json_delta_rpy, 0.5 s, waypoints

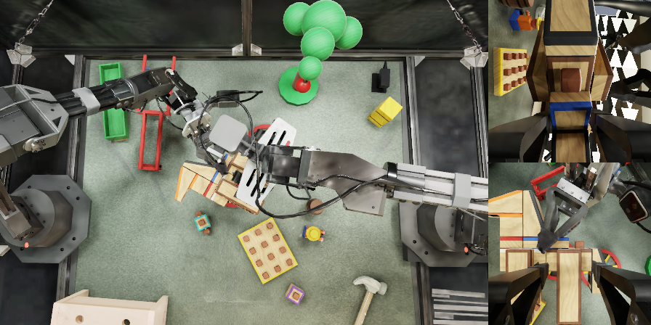R 114 -1 205, 19 40 -90, 89 -45 -1, 48. L 98 45 163, -81 -58 -9, -2 -13 99, 31. Camera 14 -3 861, 15 1 -99, 1 -100 0

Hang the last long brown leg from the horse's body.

{"right": {"position": {"x": -28.3, "y": -79.2, "z": 60.9}, "rotation": {"roll": 0.9, "pitch": 5.1, "yaw": -2.0}, "grip": 0.85}, "left": {"position": {"x": -1.7, "y": 20.3, "z": 16.6}, "rotation": {"roll": 7.0, "pitch": -0.3, "yaw": -3.6}, "grip": 0.00}}
